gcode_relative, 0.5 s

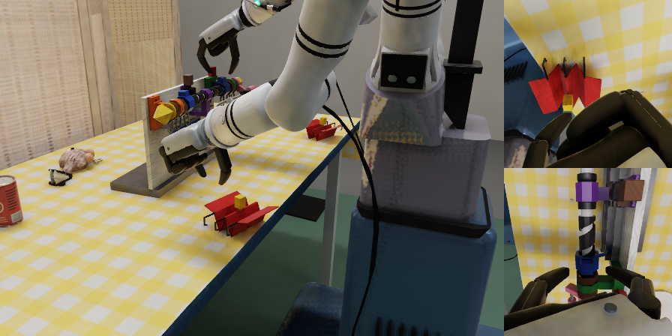R 431 -67 238, 0 1 -100, 100 4 0, 43, tips -7 68 134, -6 132 141, -14 89 85, -32 88 81, -51 93 79. L 292 248 102, -11 -47 -88, 95 -31 5, 35, tips 14 67 134, 15 124 141, 20 86 84, 37 87 77, 55 94 72. Camera -49 878 391, 36 -86 -35, -92 -39 0

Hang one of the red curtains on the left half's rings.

T1 G91 G1 X0.0 Y0.0 Z0.0 A0.0 B0.0 C0.0 S49.7
T2 G91 G1 X-22.0 Y-5.7 Z-9.8 A-0.5 B1.7 C-0.4 S32.2
